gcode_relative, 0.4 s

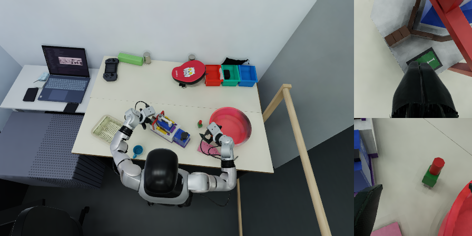R 319 -201 125, 65 55 -53, 70 -70 13, 82. L 362 128 96, 25 -45 -86, -87 -50 1, 0. Camera -127 -45 1083, 47 1 -88, 6 -100 2

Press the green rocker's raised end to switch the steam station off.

T2 G91 G1 X0.5 Y0.3 Z-6.1
